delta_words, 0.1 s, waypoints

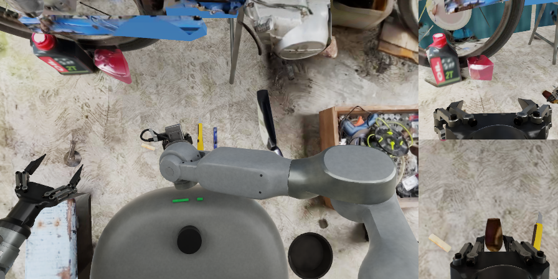R -52 856 71, -10 95 29, 96 1 27, 32. L -328 654 -10, 23 59 77, 96 -2 -28, 97. Camera 894, 7 99 7, 100 -7 0

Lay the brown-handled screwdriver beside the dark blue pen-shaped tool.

R right 30 up 13 near 3 tipaway 1 ccw 18 tipright 1 close 31
